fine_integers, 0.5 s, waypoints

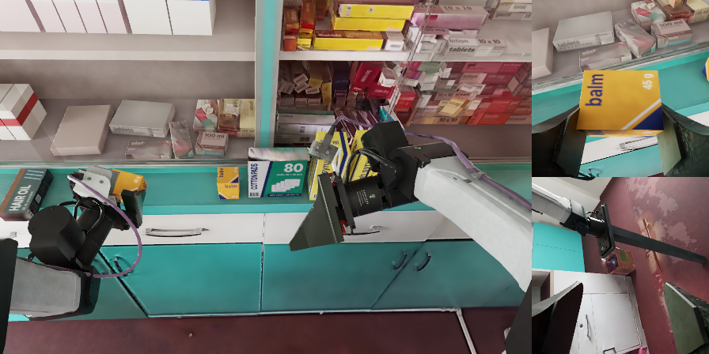R 264 -60 1100, -10 94 -31, 60 -20 -78, 83. L 420 277 1019, 98 -21 -4, -21 -97 -12, 64. Camera -8 14 1591, 63 -4 -78, -2 -100 3
26359,-6041,110007,-17852,-6653,-3428,8336,41954,27712,101914,21929,-3682,21376,6355

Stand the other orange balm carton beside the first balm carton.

25796,-6023,110208,-17774,-6533,-3200,8356,37611,19807,104014,19224,-7544,21098,5940
